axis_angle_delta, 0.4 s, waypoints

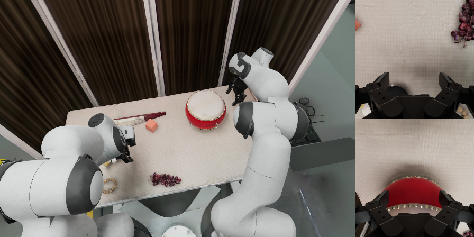R 667 -373 126, -7 37 -93, -99 -16 1, 85. L 401 195 103, 2 -20 -98, -99 -11 0, 85. Camera -84 -26 1106, 55 -3 -83, -9 -100 -2

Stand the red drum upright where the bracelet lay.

right position: 0.1 0.1 -2.9; rotation: 0.99 0.11 0.10 3.9; gripper: 8.5
left position: 6.6 -8.4 -1.5; rotation: -0.97 -0.18 0.17 6.1; gripper: 8.5
